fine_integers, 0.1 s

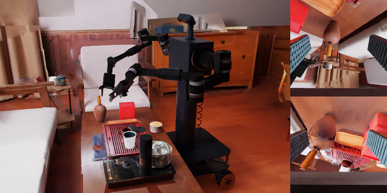R 517 -381 154, 25 62 -74, -96 8 -26, 84. L 542 -21 269, 25 -62 -74, 88 46 -8, 83. Camera 945 1679 919, -32 -88 -34, -94 34 0
51697,-38108,15430,-17355,17158,3654,8440,54188,-2146,26933,12629,21552,-5783,8269

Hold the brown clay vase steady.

54766,-36501,10827,-14804,18390,5226,8440,54073,-8396,27649,12575,19973,-6306,8402
